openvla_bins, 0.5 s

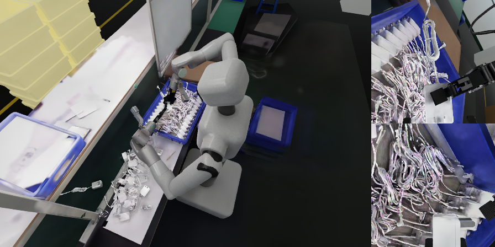R -118 -123 1183, -31 77 56, -75 17 -64, 25. L -149 -75 1138, 35 -60 72, 54 -49 -68, 59. Camera 1102, 0 -54 -84

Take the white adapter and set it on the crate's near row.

217 132 177 136 173 87 0 121 180 85 128 128 128 220
